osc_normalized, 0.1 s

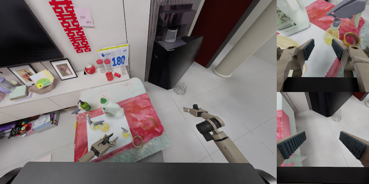R 545 -445 173, 65 -3 -76, -1 -100 4, 76. L 320 189 121, 59 -39 -70, -52 -85 3, 45. Base. Camera 173 0 896, 60 0 -80, 0 -100 0

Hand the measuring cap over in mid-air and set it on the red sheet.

[0.000, 0.000, 0.000, 0.000, 0.000, 0.000, -1.00, -0.082, 0.198, -0.044, 0.004, -0.001, 0.069, -0.22, 0.000, 0.000, 0.000]
